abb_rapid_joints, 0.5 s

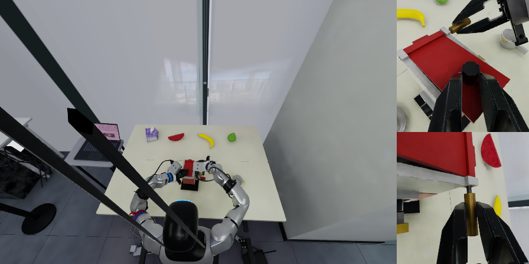R joints -78 -52 50 3 17 28 39, 405 -45 187, 61 55 -57, 73 -10 68, 11. L joints -64 53 -16 -14 -90 70 7, 332 31 208, 53 -71 -46, -76 -64 10, 15. Camera -76 -66 1005, 67 3 -74, 1 -100 -3
T_ROB_R: MoveAbsJ [-77.9,-51.6,49.8,2.9,17.0,27.7,39.3], vmax, fine, tool0;
T_ROB_R: g_MoveTo 11.0;
T_ROB_L: MoveAbsJ [-64.4,53.4,-15.7,-13.7,-89.7,70.3,7.3], vmax, fine, tool0;
T_ROB_L: g_MoveTo 15.5;

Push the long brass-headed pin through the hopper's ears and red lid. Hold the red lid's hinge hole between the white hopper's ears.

T_ROB_R: MoveAbsJ [-78.2,-50.6,50.2,2.4,16.6,27.9,38.7], vmax, fine, tool0;
T_ROB_R: g_MoveTo 6.6;
T_ROB_L: g_MoveTo 0.0;
